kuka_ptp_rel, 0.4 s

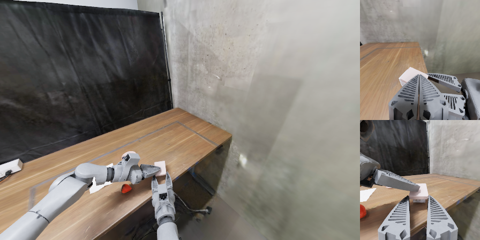R joints -57 1 -50 -74 1 12 -37, 522 130 46, 96 21 -18, 21 -98 0, 61. L joints 57 44 6 -101 -21 18 -47, 537 144 80, 49 -71 -50, -82 -57 0, 0. Base. Camera 51 26 679, 86 0 -51, -1 -100 0

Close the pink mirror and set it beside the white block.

R: PTP_REL {A1 0.00, A2 0.00, A3 0.00, A4 0.02, A5 0.00, A6 -0.06, A7 0.00}
R: GRIP(53.1)
L: PTP_REL {A1 -0.13, A2 0.19, A3 -0.06, A4 -0.17, A5 0.26, A6 0.14, A7 -0.54}
L: GRIP(40.0)
